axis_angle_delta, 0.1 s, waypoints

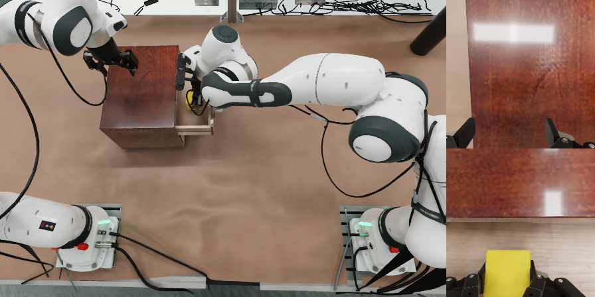R 450 148 158, -2 36 -93, 100 1 -2, 51. L 469 374 295, 0 1 -100, 2 -100 -1, 88. Camera -48 17 1042, 33 2 -95, 1 -100 -2

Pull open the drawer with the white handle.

right position: 0.3 0.5 -1.0; rotation: 0.60 -0.79 0.12 1.2; gripper: 1.1
left position: 0.0 0.0 0.0; rotation: 0.80 -0.43 -0.42 0.2; gripper: 8.8
